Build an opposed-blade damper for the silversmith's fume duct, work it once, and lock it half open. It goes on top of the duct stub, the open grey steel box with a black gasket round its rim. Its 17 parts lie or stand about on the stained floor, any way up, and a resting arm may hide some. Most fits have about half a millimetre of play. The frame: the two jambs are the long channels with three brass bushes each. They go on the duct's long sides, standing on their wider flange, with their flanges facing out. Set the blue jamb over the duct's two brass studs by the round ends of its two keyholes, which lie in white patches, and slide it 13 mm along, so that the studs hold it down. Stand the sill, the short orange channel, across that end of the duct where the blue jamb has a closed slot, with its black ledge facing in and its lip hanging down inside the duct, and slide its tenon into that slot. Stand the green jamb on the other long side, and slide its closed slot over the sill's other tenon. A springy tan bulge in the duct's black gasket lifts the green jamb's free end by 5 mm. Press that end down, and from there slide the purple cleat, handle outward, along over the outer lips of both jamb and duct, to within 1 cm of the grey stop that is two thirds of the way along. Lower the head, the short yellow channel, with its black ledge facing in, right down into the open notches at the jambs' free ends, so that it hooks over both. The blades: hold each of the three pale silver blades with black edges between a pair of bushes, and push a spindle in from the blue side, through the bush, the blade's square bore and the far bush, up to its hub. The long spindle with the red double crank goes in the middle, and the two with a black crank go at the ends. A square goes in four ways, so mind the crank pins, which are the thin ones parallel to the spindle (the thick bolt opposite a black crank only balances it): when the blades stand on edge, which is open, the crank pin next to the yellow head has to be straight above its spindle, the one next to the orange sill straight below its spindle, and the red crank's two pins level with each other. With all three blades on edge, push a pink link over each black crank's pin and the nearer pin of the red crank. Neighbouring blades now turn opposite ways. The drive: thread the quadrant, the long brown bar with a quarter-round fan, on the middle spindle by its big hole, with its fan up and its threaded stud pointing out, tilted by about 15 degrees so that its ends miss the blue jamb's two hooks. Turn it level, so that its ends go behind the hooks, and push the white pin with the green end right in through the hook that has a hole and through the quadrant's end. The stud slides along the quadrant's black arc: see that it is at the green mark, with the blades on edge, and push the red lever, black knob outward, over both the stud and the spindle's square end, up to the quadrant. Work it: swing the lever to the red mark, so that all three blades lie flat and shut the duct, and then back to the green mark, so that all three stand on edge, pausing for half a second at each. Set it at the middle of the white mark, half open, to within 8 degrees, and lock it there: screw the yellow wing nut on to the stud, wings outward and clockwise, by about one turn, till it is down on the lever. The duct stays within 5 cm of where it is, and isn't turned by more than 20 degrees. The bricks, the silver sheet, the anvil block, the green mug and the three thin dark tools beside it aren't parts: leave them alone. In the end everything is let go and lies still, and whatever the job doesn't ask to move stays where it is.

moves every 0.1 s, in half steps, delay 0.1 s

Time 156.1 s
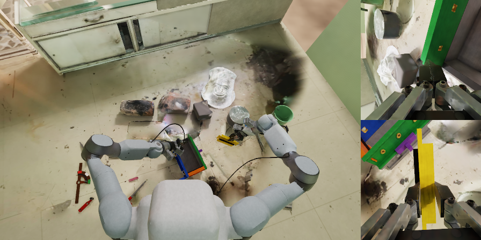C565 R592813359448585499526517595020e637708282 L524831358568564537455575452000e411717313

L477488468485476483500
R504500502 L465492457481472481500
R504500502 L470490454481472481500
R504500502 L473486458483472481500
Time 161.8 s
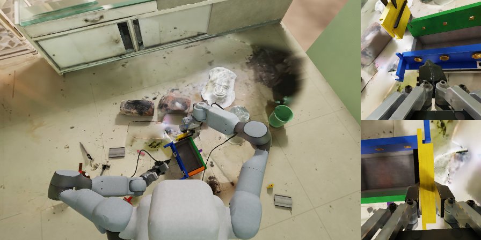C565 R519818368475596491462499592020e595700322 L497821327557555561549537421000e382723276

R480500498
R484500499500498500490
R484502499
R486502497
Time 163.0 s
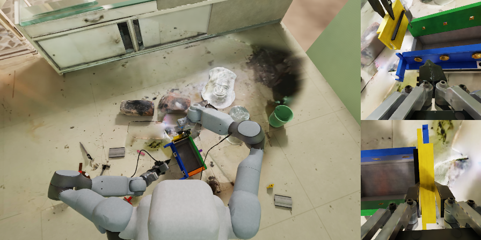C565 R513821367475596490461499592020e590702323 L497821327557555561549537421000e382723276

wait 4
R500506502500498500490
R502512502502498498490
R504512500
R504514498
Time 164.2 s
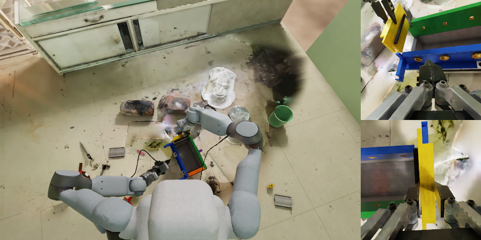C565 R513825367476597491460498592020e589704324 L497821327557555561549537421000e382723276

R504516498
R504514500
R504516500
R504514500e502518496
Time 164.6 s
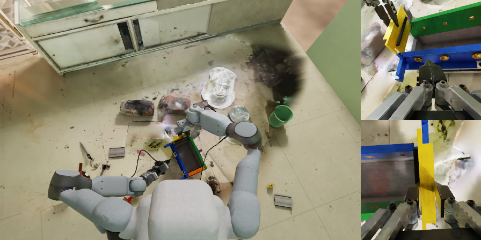C565 R513827367476597491460499592020e588706324 L497821327557555561549537421000e382723276

R504514500e504518496
R502514498
R504512500
R502512500
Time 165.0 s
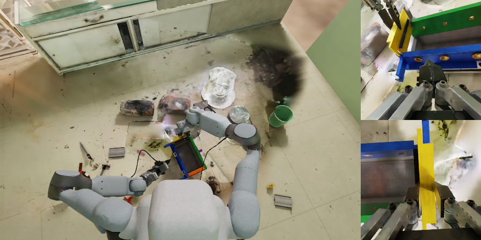C565 R513830367476597491460499592020e588709323 L497821327557555561549537421000e382723276

R500514500
R502514500
R504514498
R504516500
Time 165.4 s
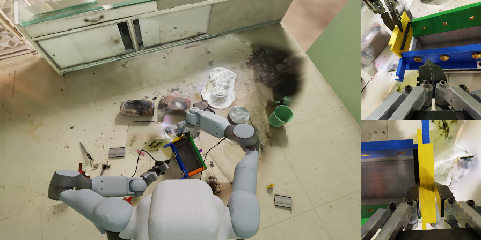C565 R513832367476597491460499592020e587710323 L497821327557555561549537421000e382723276

R504514498
R502514498
R502516498
R504516498e500518496
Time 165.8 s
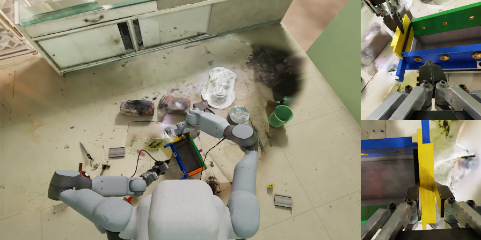C565 R513835367476597491460499592020e586712323 L497821327557555561549537421000e382723276

R504516500e502518494
R502514500
R504512500
R502512500
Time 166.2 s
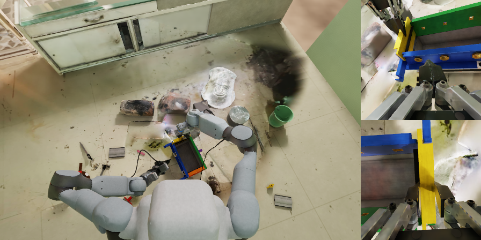C565 R513838367476597491460499592020e586715322 L497821327557555561549537421000e382723276

R502514500
R502514500
R502514500
R502514500
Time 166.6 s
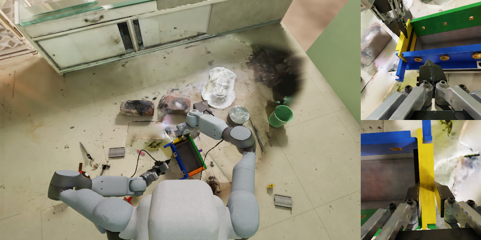C565 R513840367476597491460499592020e585716322 L497821327557555561549537421000e382723276

R502514500
R502508500
R500500500
hold
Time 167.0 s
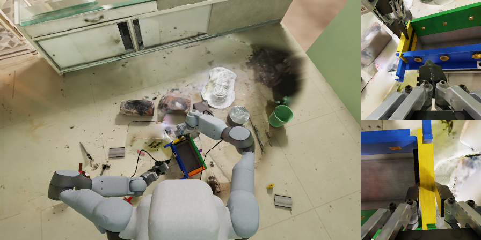C565 R513841367476597490460499592020e584717322 L497821327557555561549537421000e382723276

hold
hold
R500500500500500500514 L474512506495502508540
R500500500500500500514 L449522514489504515540
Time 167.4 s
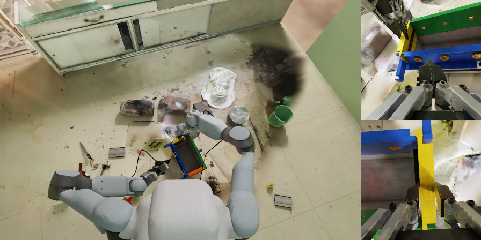C565 R513841367476597491460499592021e584717322 L495822327556557559548536420007e381721275

R500500500500500500512 L436524523489504519540
L437526521489504519540
R504494500 L437526519489504519540
R506486500 L433526521490502521539
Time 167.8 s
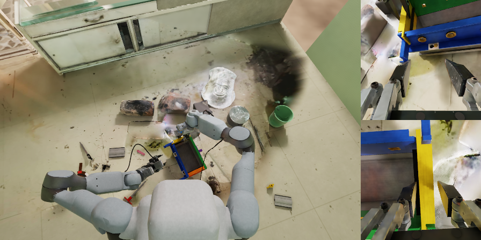C565 R513840367476597491460498592033e585716322 L483827330550569552541535415066e379715274

R512472503 L433526521490502521524
R514460505 L437526521487504519511
R512444493502492502500 L439524521489504517500
R509432481504484504500e550464492 L442522523491502517500
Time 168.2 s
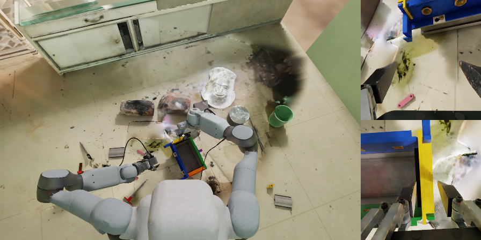C565 R515833368476597491458498591033e588712322 L471833333541579545534532412090e378711274

R504444478502484504500e541472491 L455518514493502513500
R498444472504482506500 L461516513493502511500
R502438468506476506500 L457518511491502513500
R504434468506476506500 L455518516493502515500
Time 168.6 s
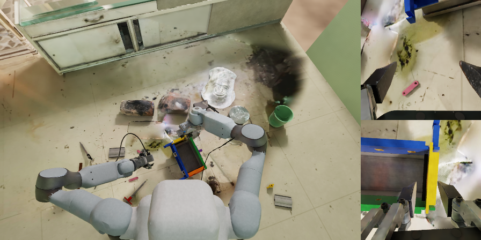C565 R516821363474596491446493584033e597705320 L462836335535585539530529409090e377709275

R505436463506476506500 L457518515493502513500
R507436461506474506500 L457520513493504513500
R507438463504476504500 L457518515493504515500
R503438464504476504500 L459518515491502515500
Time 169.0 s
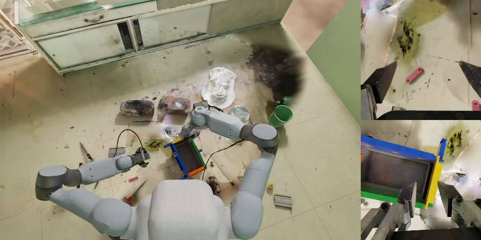C565 R517808356472596491433487573033e604696318 L453840337527590534526527407090e378708277

R505436463506474506500 L459518515491502513500
R505436465506476506500 L457518515493502513500
R504436468506476506500 L455518516493504513500
R501432466508474505500 L457518513493504513500
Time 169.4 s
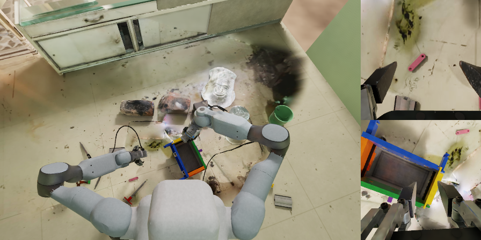C565 R517796349470595490422482560033e610689314 L445844339520594528522523405090e379708280

R504434468508476505500 L455516516493502515500
R504434468506476506500 L457518513491502515500
R506434467506474506500 L457518517491504513500
R504436470508476505500 L455518518493504513500
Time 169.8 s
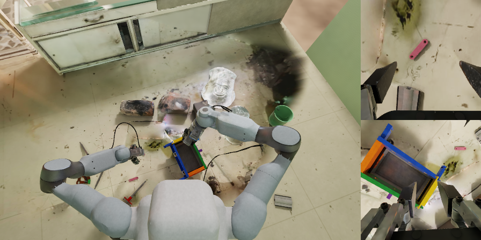C565 R518783343468594489413476544033e615684310 L437847342512597521518519403090e381708284

R503462482504488504500 L445520518491502517500
R502486494 L439524517489504519500
L436526523490504521500
L431526521488504521500
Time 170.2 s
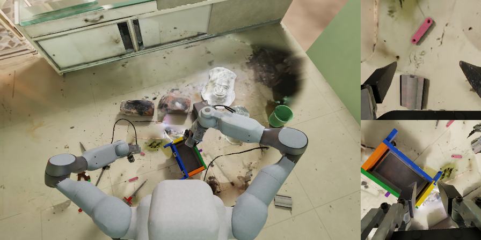C565 R518779340468594489412474539033e618681308 L425852344501599514514514402090e385708290

L435524521487504519500
L435522521489502519500
L445520518491502517500
L451518516493502515500
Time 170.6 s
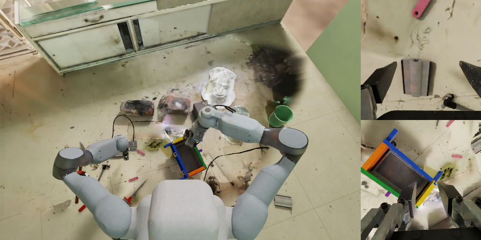C565 R518779340468594489412474539033e618681308 L414856347489599506510507401090e391710297

L455516514493502513500
L461516511493502511500
L467514511495502510500
L469512508495502510500
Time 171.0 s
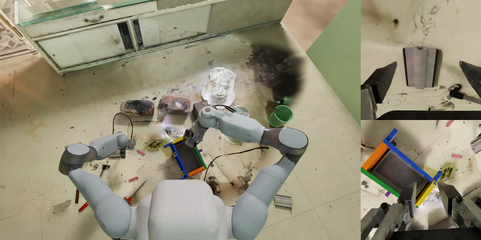C565 R518778340468594489412474539033e618681308 L407859350482598502509504400090e395712301

L480508504496502506500
L484506505496502504500
L484506503496502504500e517498519
L488504505e517498517
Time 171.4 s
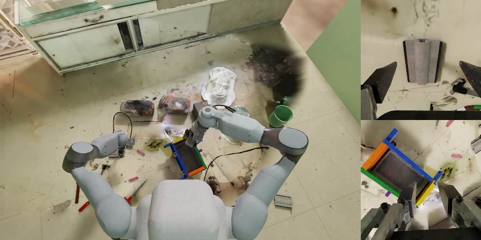C565 R518778340468594489412474539033e618681308 L403861350478598499508501400090e397713303

L487502507498502504500
L487504507498500504500
L490504507
L488506503496502504500
